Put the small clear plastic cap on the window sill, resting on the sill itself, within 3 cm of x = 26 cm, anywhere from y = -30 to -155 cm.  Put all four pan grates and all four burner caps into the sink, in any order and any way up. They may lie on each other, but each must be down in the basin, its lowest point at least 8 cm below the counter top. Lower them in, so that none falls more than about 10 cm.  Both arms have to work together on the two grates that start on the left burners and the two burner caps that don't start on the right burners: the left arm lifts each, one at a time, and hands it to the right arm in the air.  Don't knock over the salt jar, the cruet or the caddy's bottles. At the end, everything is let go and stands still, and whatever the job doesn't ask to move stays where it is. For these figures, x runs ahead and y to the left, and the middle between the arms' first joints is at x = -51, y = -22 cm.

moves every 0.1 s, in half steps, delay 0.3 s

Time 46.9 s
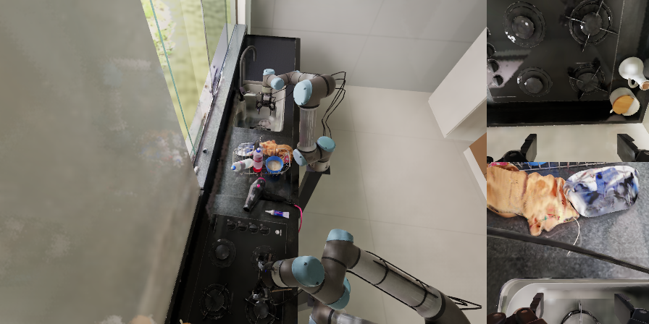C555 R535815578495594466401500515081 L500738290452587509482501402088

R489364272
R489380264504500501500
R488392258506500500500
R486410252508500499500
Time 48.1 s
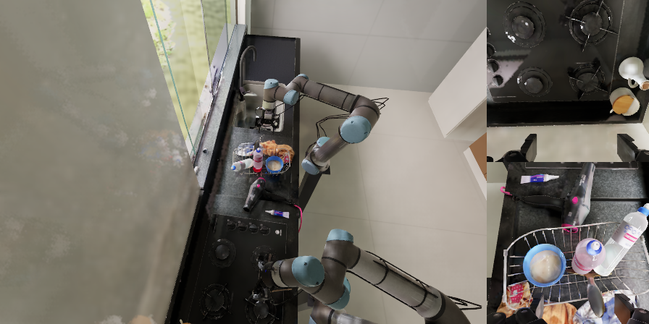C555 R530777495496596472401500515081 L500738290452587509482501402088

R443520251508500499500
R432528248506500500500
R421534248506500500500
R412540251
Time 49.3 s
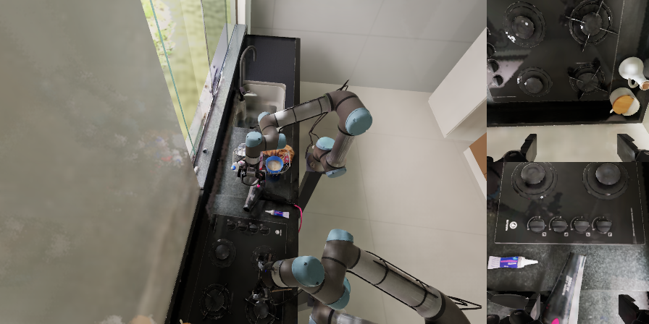C555 R503787411498598479401501515087 L500738290452587509482501402088

R374570271
R377576272
R377582274
R389608289
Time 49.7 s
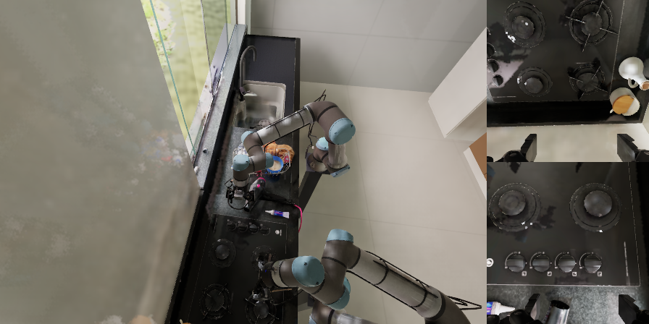C555 R488795384497598479401501515087 L500738290452587509482501402088

R401632304
R426642346
R448644383
R469610426
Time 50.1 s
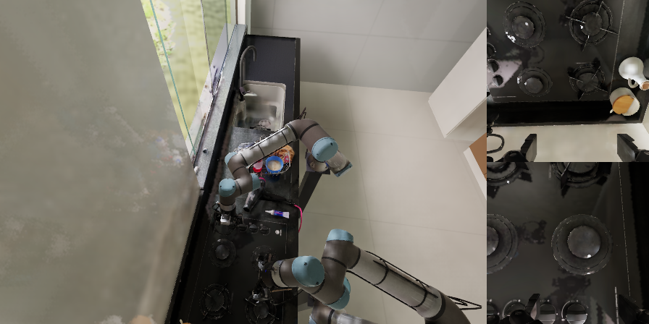C555 R473804357497598479401501515087 L500738290452587509482501402088

R484574455
R492542477
R496522489
R498510494
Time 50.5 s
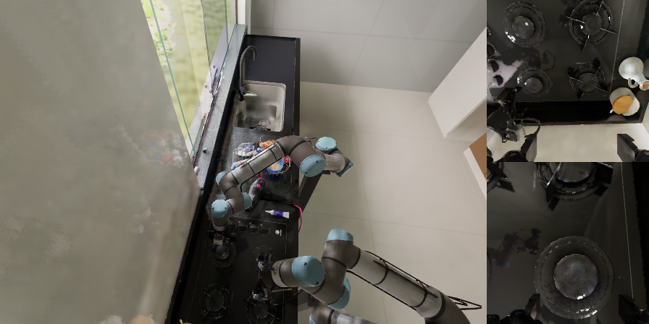C555 R465820342497598479401501515087 L500738290452587509482501402088

R499504496
hold
hold
hold
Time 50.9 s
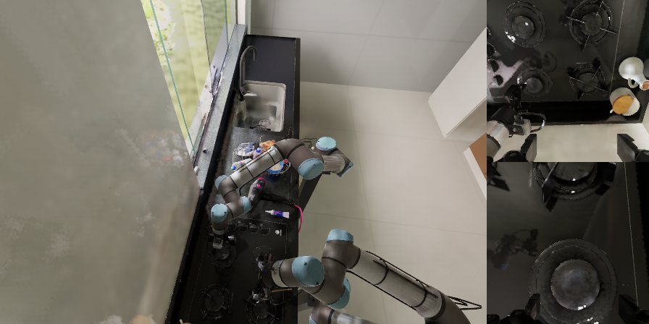C555 R465824340497598479401501515087 L500738290452587509482501402088

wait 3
R501516497
R502534495
R502554489
R501574485
R501580485
R501578485
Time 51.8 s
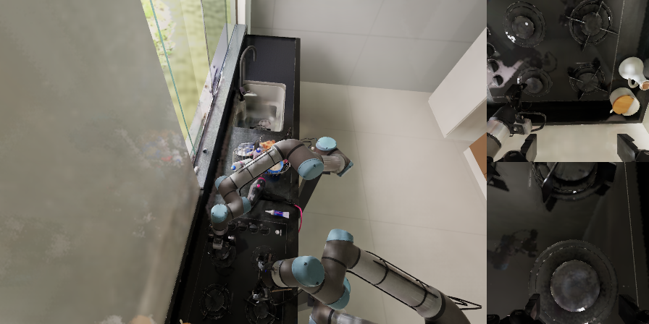C555 R465825339497598479401500515087 L500738290452587509482501402088

R500564487
R501552491
R500536494
R501524496
